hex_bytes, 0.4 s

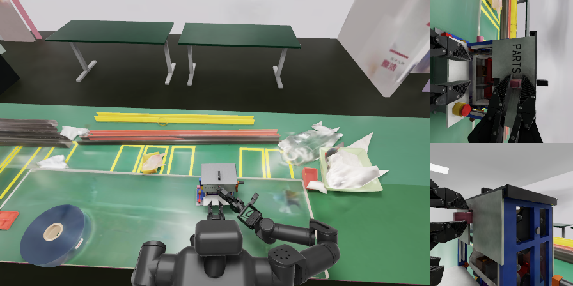R 32 1075 539, -73 0 68, 0 100 0, 22. L 11 1165 502, -3 23 97, 100 -1 3, 40. Camera 1324, 1 77 64, 100 -1 0

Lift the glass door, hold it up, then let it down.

7FF8567FF8128007F6EAE7AB7F161D8148107FBA06
